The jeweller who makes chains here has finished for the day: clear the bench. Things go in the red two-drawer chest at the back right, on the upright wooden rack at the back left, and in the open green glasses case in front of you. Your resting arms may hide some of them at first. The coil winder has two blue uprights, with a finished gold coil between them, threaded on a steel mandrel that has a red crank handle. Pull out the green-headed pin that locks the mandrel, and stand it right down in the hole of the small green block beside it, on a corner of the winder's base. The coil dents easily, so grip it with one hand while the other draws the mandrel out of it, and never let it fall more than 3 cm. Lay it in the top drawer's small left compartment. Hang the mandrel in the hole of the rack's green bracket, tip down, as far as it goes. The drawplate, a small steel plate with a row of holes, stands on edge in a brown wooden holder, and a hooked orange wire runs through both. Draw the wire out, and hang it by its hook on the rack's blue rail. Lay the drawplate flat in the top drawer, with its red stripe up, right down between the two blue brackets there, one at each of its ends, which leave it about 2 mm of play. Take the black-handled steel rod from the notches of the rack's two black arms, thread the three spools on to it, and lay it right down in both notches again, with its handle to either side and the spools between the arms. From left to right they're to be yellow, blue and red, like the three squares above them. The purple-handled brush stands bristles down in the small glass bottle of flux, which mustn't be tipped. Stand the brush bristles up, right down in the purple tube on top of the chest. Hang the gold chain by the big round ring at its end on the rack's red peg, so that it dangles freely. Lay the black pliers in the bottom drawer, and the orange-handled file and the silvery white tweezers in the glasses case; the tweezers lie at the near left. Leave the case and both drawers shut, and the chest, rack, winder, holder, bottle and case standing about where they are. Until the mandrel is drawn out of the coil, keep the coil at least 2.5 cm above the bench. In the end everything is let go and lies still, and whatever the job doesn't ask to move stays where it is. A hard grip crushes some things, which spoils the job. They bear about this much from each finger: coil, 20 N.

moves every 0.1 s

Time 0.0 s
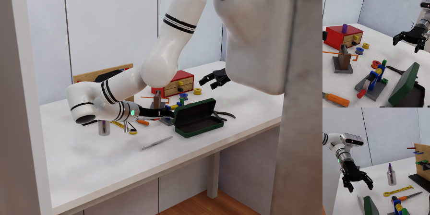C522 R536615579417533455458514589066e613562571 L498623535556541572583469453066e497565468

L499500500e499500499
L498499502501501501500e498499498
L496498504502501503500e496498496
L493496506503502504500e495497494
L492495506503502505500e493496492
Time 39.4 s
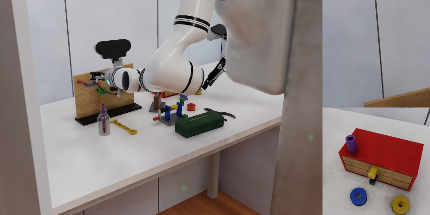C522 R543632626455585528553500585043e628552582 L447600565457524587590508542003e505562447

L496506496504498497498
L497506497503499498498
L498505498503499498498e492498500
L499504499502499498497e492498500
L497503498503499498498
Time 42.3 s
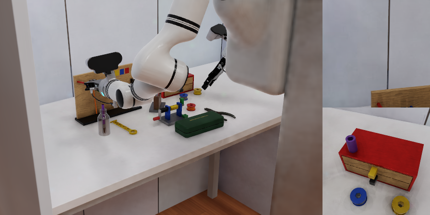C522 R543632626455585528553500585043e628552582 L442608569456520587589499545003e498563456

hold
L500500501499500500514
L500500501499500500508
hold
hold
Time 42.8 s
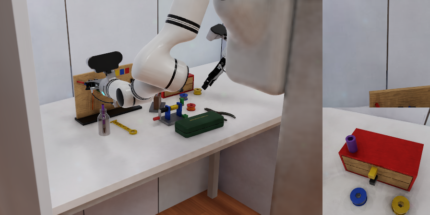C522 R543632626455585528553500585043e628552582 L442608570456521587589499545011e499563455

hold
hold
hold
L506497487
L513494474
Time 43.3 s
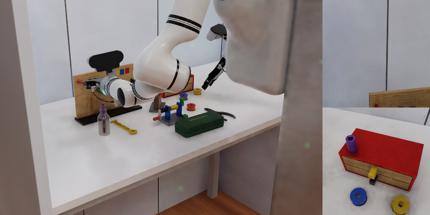C522 R543632626455585528553500585043e628552582 L444606567456520588589499545011e499562453

L504502464497498497525
L493508462494497495525
L489508465494497494516
L488508466494497494500
L486509465493497493500
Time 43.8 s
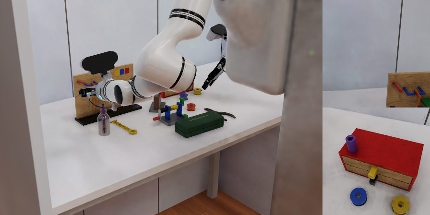C522 R543632626455585528553500585043e628552582 L441609551455532583587495549035e500557440

L485509464493497493500
L488510464491496492500
L492512463490495490500
L496508474493496493500
L505510481491495492500
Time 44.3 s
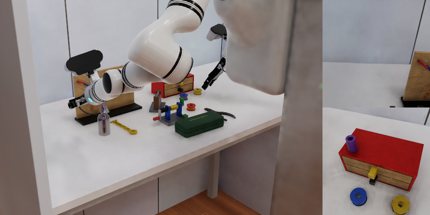C522 R543632626455585528553500585043e628552582 L436613536455548575583492555035e498549431

L515513485489493489500
L521516486488492488500e537524514
L522518486488491487500e533524520
L525516490489491487500
L523515490489491488500
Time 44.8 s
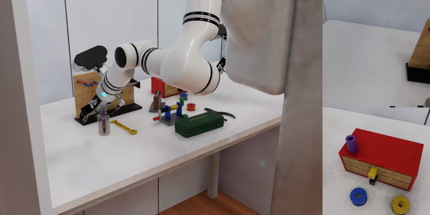C522 R543632626455585528553500585043e628552582 L446621527458573554571490570035e512559439

L525513494489491489500
L527513497488491490500
L531510508490493492500
L533507518493495494500e494510528
L533505521495496494500e471501516
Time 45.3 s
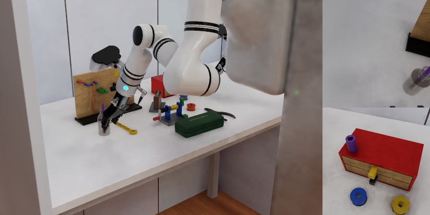C522 R543632626455585528553500585043e628552582 L459627528463586535559492581035e514566452

L529504519494498496500
L525504517493498498500
L522504516494499499500e460493530
L512501511496500500500
L512501510497499499500
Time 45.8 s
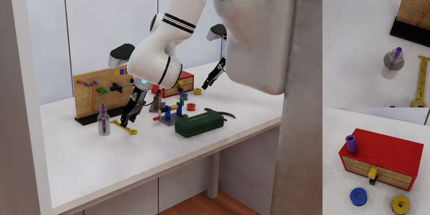C522 R543632626455585528553500585043e628552582 L472629535467591524553497585035e495563463

L515503510497498498500e491499523
L517503511497499498500e488496522
L512502508497500498500
L509501506
L509501505499499499500
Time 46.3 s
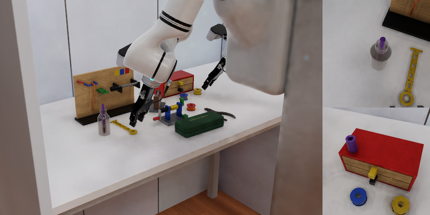C522 R543632626455585528553500585043e628552582 L479630539469593520551499586035e493563472

L507501504e485492512
L506501504499499499500e480489512
L501500503
L502501503
L505502502498500499500e489493511
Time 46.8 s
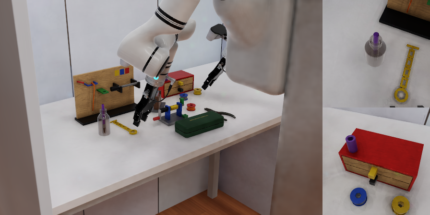C522 R543632626455585528553500585043e628552582 L482631540470594518549499587035e489561476

L504501502e485490512
L499499502
hold
hold
hold
L492507504
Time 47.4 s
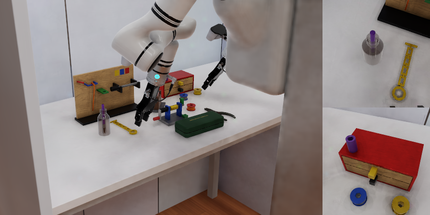C522 R543632626455585528553500585043e628552582 L482631541471594517550500587035e485558479

L486511508
L484511508500499501500
L490506506e488490506
L494507504e487489505
L493508504
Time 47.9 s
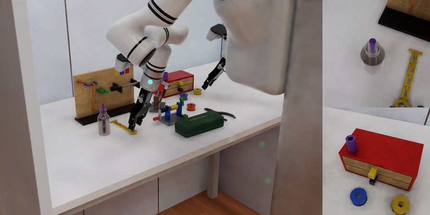C522 R543632626455585528553500585043e628552582 L476636544470594517549500587035e482555481

L494508502
L497506502
L498506502
L499505502e493494504
L500503501e492492504
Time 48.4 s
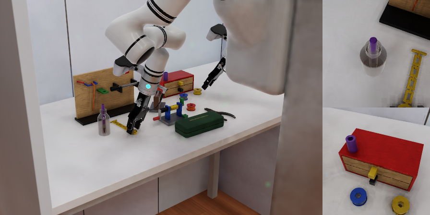C522 R543632626455585528553500585043e628552582 L475639545470594517549500587035e481554482

L497502501
L497504501
L499504501
L500502501500500499490
L501501501500500500490e495495502
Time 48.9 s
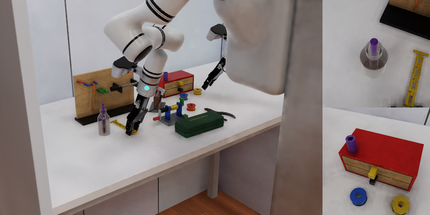C522 R543632626455585528553500585043e628552582 L474641545470594517549500587029e480553483

L500501500500500500468e495495502
L499500500500501500473
L499500500500500500476
L500500500500499500476
L500500500500500500476
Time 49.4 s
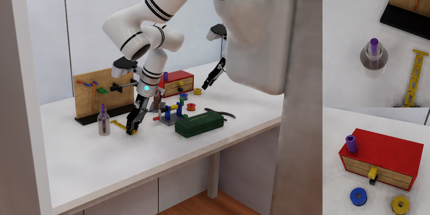C522 R543632626455585528553500585043e628552582 L474641545470594516549500587025e479552483

hold
hold
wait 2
L496482505
L492463509
L487453514
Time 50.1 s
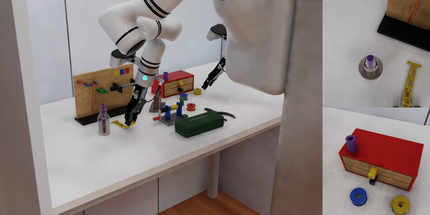C522 R543632626455585528553500585043e628552582 L473632548471594517549500587025e476549486

L487455512
L488455512
L488454512500501501490
L488469510499509504490
L488484508499516506490e494492499
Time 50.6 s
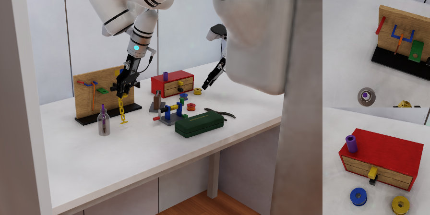C522 R543632626455585528553500585043e628552582 L467613553469593518557503582025e470539491

L491495504498518507490e495496493
L490497504498517507490
L490498503498517507490
L490498503498517507490
L490499503498518507490
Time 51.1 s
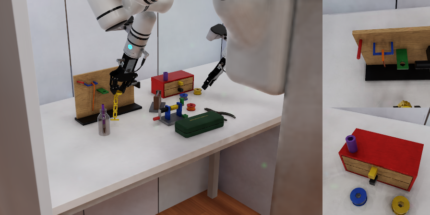C522 R543632626455585528553500585043e628552582 L463611556465590526579514559025e467536487

L490498503498518507490
L490498502498517507490
L490498502498517507490
L490498502497517508490
L490498502497516509490
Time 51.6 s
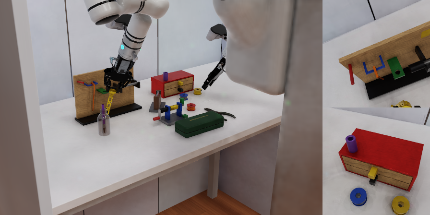C522 R543632626455585528553500585043e628552582 L459611557463587533591527531025e464532483

L492498502498516509490e497497491
L492498502498517509490e497497490
L492499500497517509490
L492498500497516509490
L492498501497516510490
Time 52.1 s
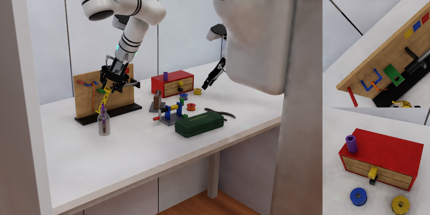C522 R543632626455585528553500585043e628552582 L455610559460582541590543501025e462529479

L493499500496516510490
L493498500497516510490
L493497500497516510490
L493498500497515511490
L493498500497515511490
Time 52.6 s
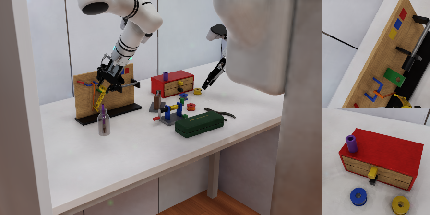C522 R543632626455585528553500585043e628552582 L452609559458577548577558473025e460525476

L493499501496516511490
L492498500496515512490
L492498500496515512490e500501492
L493497501496515512490e500502491
L493499500497513512490
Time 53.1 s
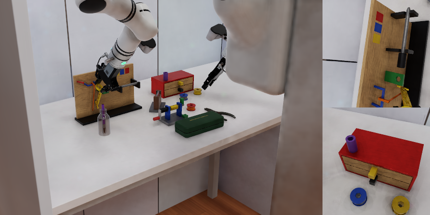C522 R543632626455585528553500585043e628552582 L449608560457572555552570450025e460525472

L493499500496514513490
L493499499496514513490
L492498500496513513490
L493500498497512512490
L497505495497511511490e559579450
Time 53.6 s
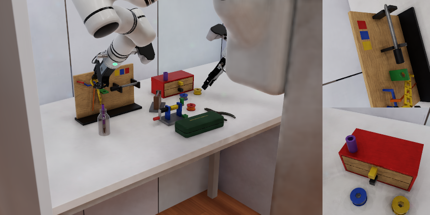C522 R543632626455585528553500585043e628552582 L445605561455564562516574435025e467536461

L497508492497510510490e562567464
L498508493496510510490e549543479
L498505495497509511490
L499502498497511512490
L497502497496510512490
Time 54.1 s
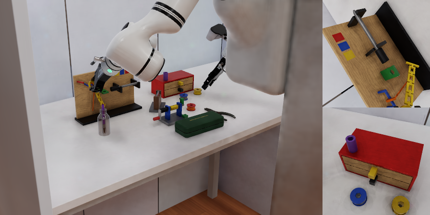C522 R543632626455585528553500585043e628552582 L444607560455559567484569429025e487555451

L494500496496511514490e520510493
L496500497496510514490
L497501496496509513490
L496499497496510514490
L494499495496510515490
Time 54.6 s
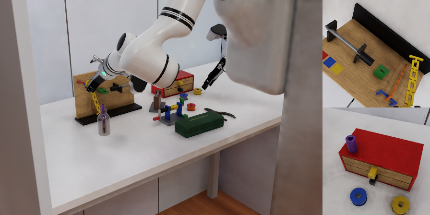C522 R543632626455585528553500585043e628552582 L442606559454552572452555431025e493558447

L495499495496510515490e511502493
L496499496496510514490
L496500496496510514490
L495500496495511516490
L496501496497506509490
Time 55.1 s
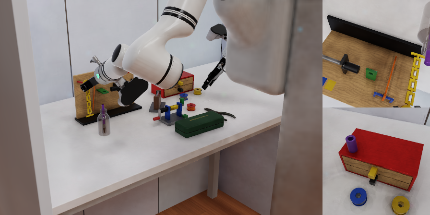C522 R543632626455585528553500585043e628552582 L440606558456545577429535439025e495557444

L499500498
hold
hold
hold
hold
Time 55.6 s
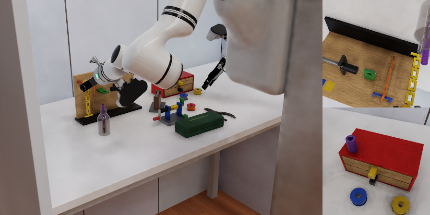C522 R543632626455585528553500585043e628552582 L440606557456545578428534439025e494557444

hold
hold
hold
L496501504
L493502508
L494501508
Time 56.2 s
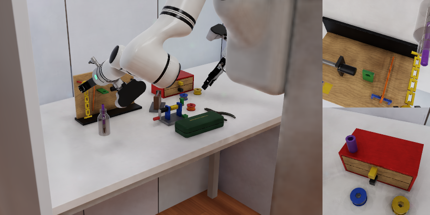C522 R543632626455585528553500585043e628552582 L439607559456545577428533439025e493557445

L495499508
L494500507e503506509
L494499507e505507509
L497500507502499498490
L498500505
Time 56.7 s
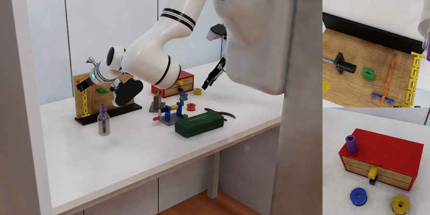C522 R543632626455585528553500585043e628552582 L437607561456545578428533439025e494559449

L497500504
L496501504
L496501505e505506508
L497501504e506506508
L500501503502499497490
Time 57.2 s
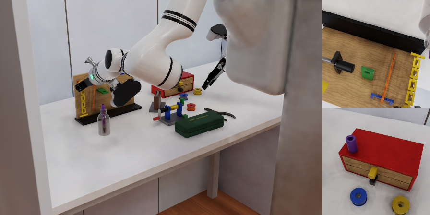C522 R543632626455585528553500585043e628552582 L435608563456545578428534440025e495560451

hold
hold
hold
hold
hold
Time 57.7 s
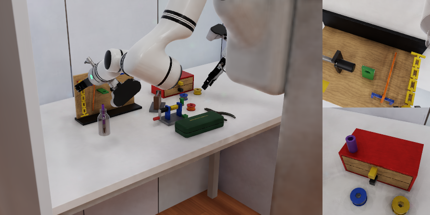C522 R543632626455585528553500585043e628552582 L435608563456545578428534440025e495560451

hold
hold
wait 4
L500500500500500500514
L500500500500500500510
L500500500500500500508
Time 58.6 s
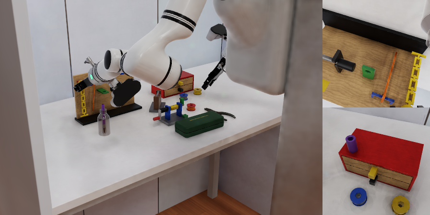C522 R543632626455585528553500585043e628552582 L435608563456545578428534440034e495560450

hold
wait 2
L507494489
L514487478500499499500
L509493481
L506501491500497492500
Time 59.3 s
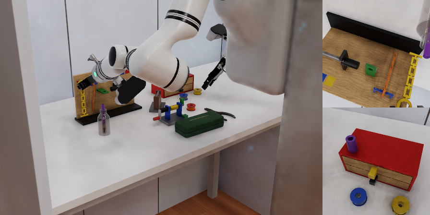C522 R543632626455585528553500585043e628552582 L439605558456546578430537439034e497559446

L508501500502495484500
L508499505503495482493
L506500507503495482493e495502509
L506501507503494482495e497504511
L509501508504493481500
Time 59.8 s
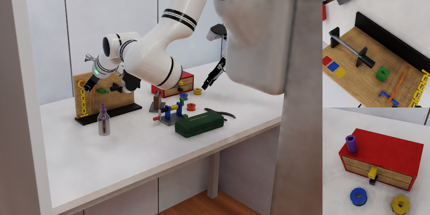C522 R543632626455585528553500585043e628552582 L443606560465555575453559435028e494559449

L509502508502493482500
L507501508502493483500
L509501509502493483500
L508503507501493482500
L508502507501493482500
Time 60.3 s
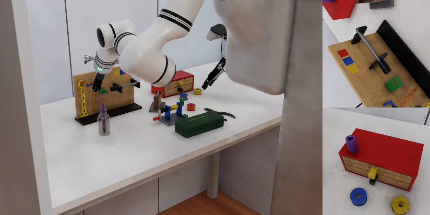C522 R543632626455585528553500585043e628552582 L447607563474564573484571432028e492560455

L507502507500492482500
L507502507500491483500
L508502508500492483500
L508503507499492483500
L507502508499491483500
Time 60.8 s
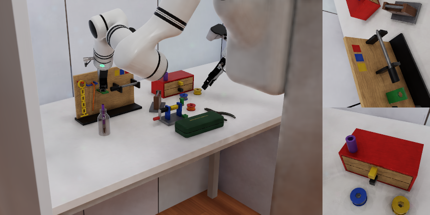C522 R543632626455585528553500585043e628552582 L450609566484571568518570431028e488560463

L505500506500495491500
L505500505499496492500
L505502503499494490500
L504500505499494490500
L503501503499497494500
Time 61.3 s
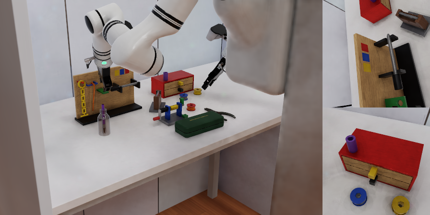C522 R543632626455585528553500585043e628552582 L452610568490575566536564432028e486559468

L503500504500497495500
L503501503499495492500
L504501503499494491500
L504500504499496493500
L502500502499498496500
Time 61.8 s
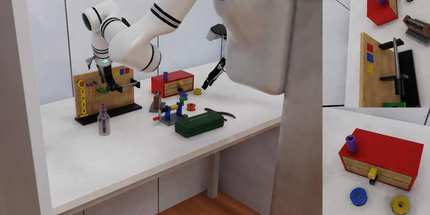C522 R543632626455585528553500585043e628552582 L454611569494577564548558434028e485558472

hold
hold
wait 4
L505505508
L509509515
L513510518
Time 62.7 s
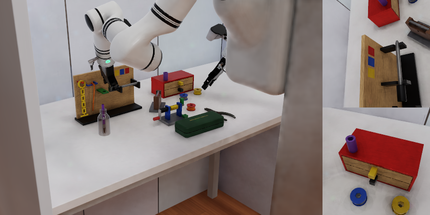C522 R543632626455585528553500585043e628552582 L456612572494577563550557435028e485559474

L508506512
L504506509
L502508508
L503508508
L503506506
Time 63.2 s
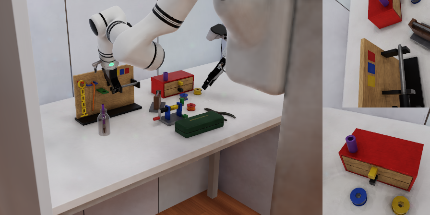C522 R543632626455585528553500585043e628552582 L457616577494577563550557435028e486559478

L502505505e497498500
L502505505e496497499
L499503504
L499503504
L501503503
